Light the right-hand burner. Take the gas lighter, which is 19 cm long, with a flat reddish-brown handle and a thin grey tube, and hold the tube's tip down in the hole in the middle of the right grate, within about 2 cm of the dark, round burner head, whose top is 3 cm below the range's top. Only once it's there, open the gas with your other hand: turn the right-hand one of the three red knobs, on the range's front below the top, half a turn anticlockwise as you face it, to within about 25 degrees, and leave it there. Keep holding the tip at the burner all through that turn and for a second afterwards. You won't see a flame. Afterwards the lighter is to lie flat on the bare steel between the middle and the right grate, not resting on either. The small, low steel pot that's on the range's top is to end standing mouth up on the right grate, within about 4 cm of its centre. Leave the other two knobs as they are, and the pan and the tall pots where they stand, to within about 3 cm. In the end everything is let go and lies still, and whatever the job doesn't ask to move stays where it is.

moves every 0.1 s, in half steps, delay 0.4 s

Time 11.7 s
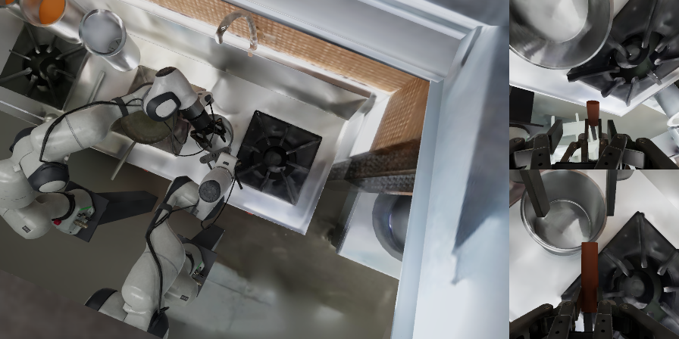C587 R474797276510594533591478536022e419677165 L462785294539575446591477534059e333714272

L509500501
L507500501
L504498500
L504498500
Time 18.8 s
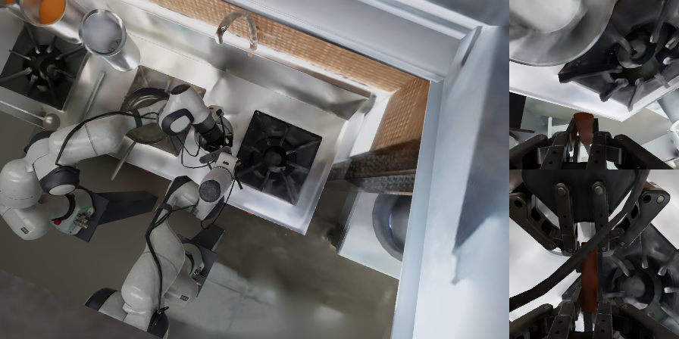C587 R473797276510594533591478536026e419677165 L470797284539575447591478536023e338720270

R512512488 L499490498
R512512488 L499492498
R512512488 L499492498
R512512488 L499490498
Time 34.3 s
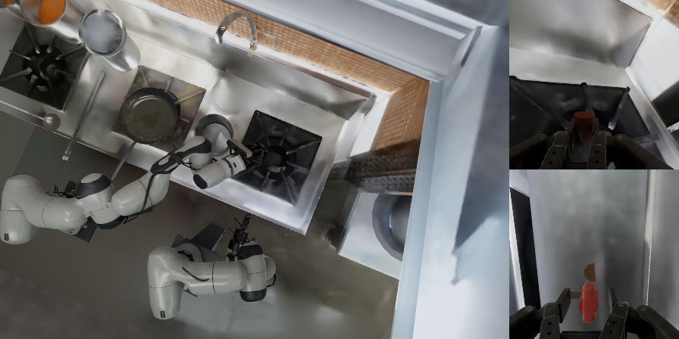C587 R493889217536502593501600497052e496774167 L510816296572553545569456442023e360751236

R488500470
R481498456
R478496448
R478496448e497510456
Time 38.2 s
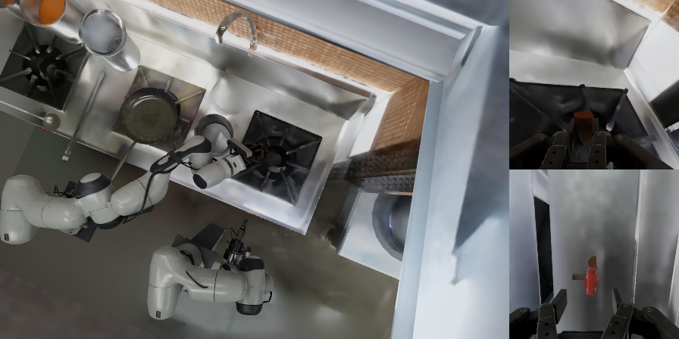C587 R487889202536500593504600499060e495776153 L510813296573552545568455442023e360749237

R502324514474482526500 L408424514465494519490
R498316522473482529500 L392440517455494523490
R494316537475482528500 L374462520444492526490
R490316548478484526500 L362476523435492527490
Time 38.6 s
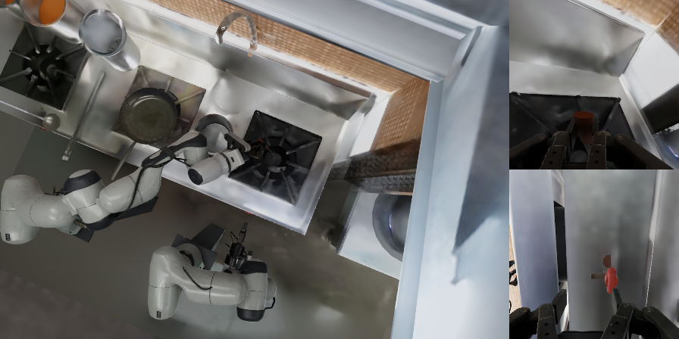C587 R487875199529507595501600492060e496757156 L507796299571556542569452446023e356734240

R488326564480486524500e341250551 L354486524432492529490
R486334575483486522500e317270529 L350492526429490527490
R483350594483484522500 L350498526431490527490
R483362605484484520500 L353502527433490526490
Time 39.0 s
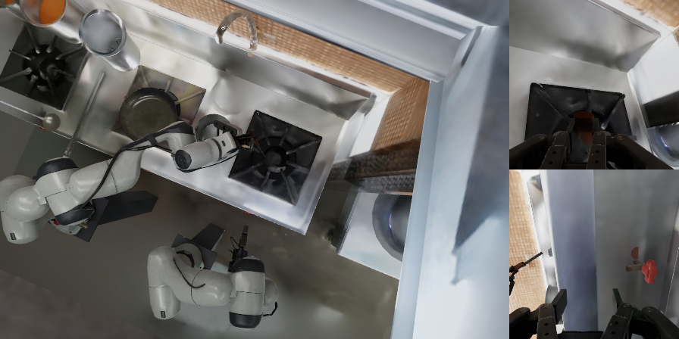C587 R488853201516522596491598480060e489725165 L494786304563572528576448461023e345717249

R477384622482482518500 L354508529436490524490
R471398633482478518500 L353512531442488522490
R461416644476478516500 L352518534448488520490
R456430649471478514500 L349522533451490518490
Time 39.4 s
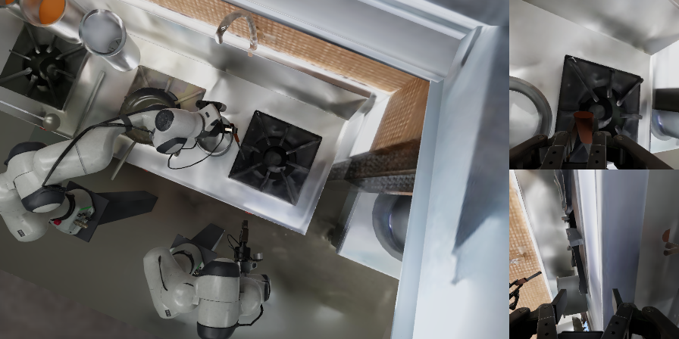C587 R487834212504532595484594469060e468698171 L473783310552586502585450482023e333706260

R448438650465482510500 L347524534455490517490
R445440649461488505500 L347524534457490516490
R440436647459496500500 L345522534459490515490
R436432644456502494500 L347522534459490515490
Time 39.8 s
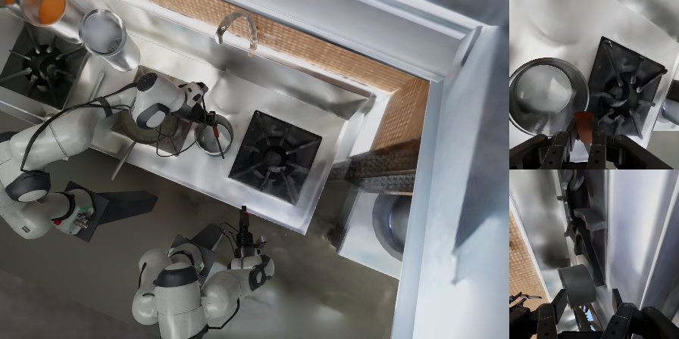C587 R484824228490542590483589457060e448685172 L454784316544588482589455497023e325702266

R429434640456508488500 L352520534461488516490
R423436636456512484500 L358518533463488515490
R414450631460512482500 L380516529467490514490
R408462623460512482500 L397516523470490510490
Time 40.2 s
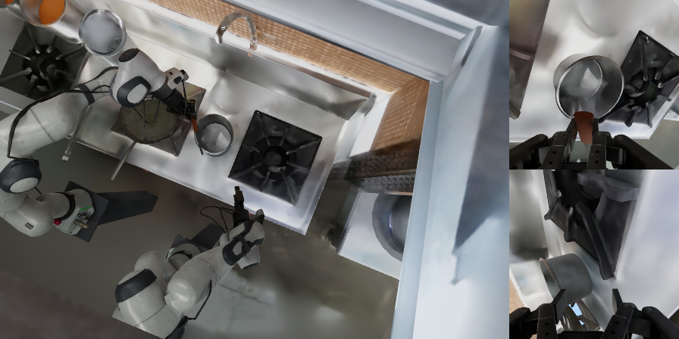C587 R475818250480564574490574433060e430679170 L429787324537585463593464509023e316701272

R414480610463512485500 L428514515477492507490
R421494600468514485500 L451516512483492507490
R432510587474514489500 L474516506487494505490
R441520577478512494500 L487516501491494504490
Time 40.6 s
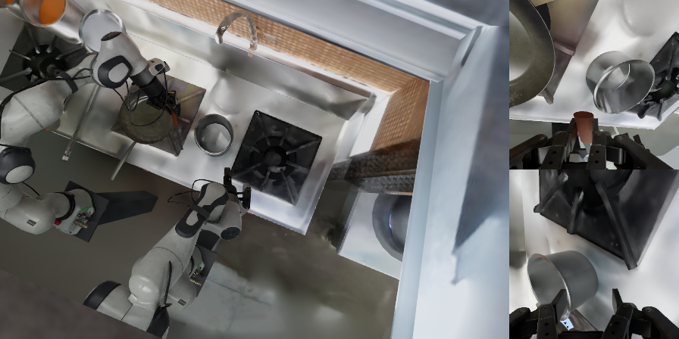C587 R464811269491583556497556417060e419678170 L409788329532581451595472516023e311700276

R456524560485512500500 L496516500493494503490
R473522544490512502500 L496516502493494503490
R487514531495510504500 L496516502493494503490
R492508523500510504500 L496516502493494503490
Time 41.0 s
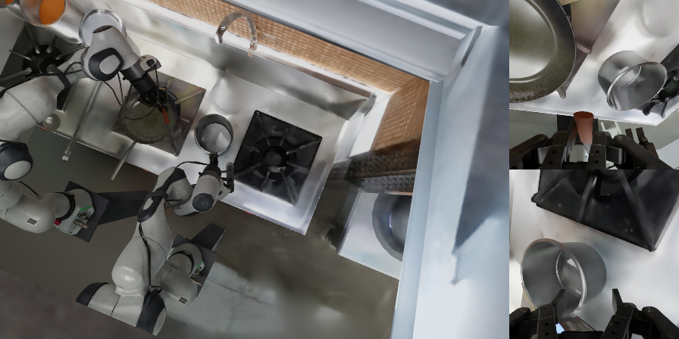C587 R453810281501591542500542409060e416678174 L404788330531579447595474518023e309700278

R491502519502508506500 L496516502493494503490
R489500515502508506500 L496516502493494503490
R486498514500508506500 L497516503493494503490
R486498514500508506500 L497512503494496502490
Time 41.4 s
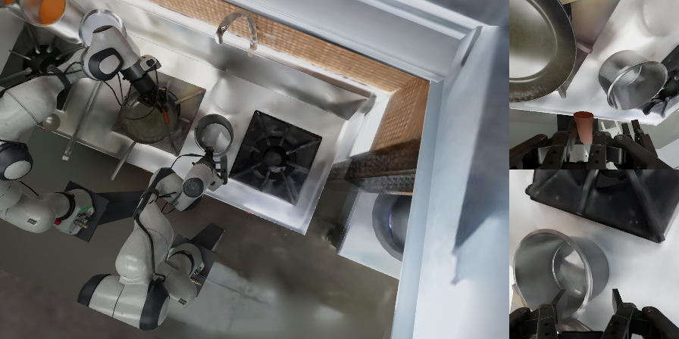C587 R451813284503593537499537407060e418679178 L404788330531579447595474518023e309701278

R486498514500508506500 L501506502
R486498514500508506500
R486500514500508506500 L503496503
R488500512500506504500 L503494503
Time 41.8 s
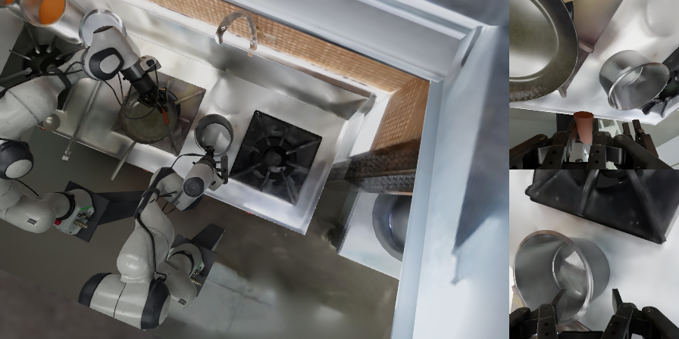C587 R451813284503593537499538407060e418679179 L403790330532578446595475520023e309701279

R492502508 L503496503
R495502504 L503496503
R497502503 L503496503
R495502504 L503496503
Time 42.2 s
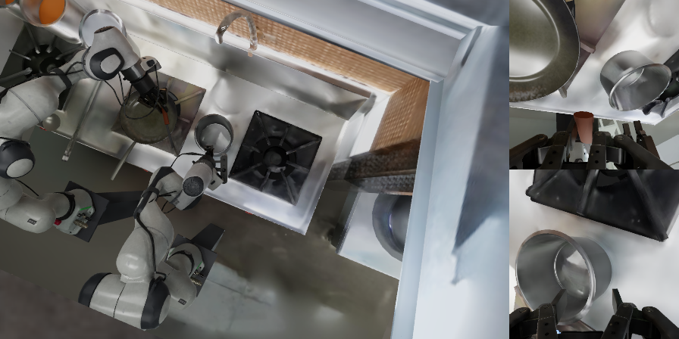C587 R450812286503592538497538408060e418679179 L403791330532577445595475521023e309702279

R494502502 L503496503
R494502502 L503496503
R494502502 L503496503
R494502502 L502498504
R494502502
R496502502
